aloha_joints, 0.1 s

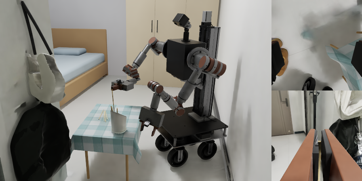R joints -45 94 37 -79 -36 38 65, 589 125 356, 83 56 4, 56 -83 -1, 4. L joints -112 -104 78 -118 19 122 -30, 460 444 160, 24 0 -97, 60 -78 15, 72. Camera 988 1678 923, -32 -88 -34, -94 34 0
[-1.963, -1.811, 1.360, -2.059, 0.337, 2.122, -0.522, 1.00, -0.791, 1.645, 0.650, -1.382, -0.630, 0.664, 1.129, 0.05]

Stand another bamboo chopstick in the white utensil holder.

[-1.963, -1.811, 1.360, -2.059, 0.337, 2.122, -0.522, 1.00, -0.886, 1.663, 0.659, -1.317, -0.810, 0.586, 1.250, 0.00]
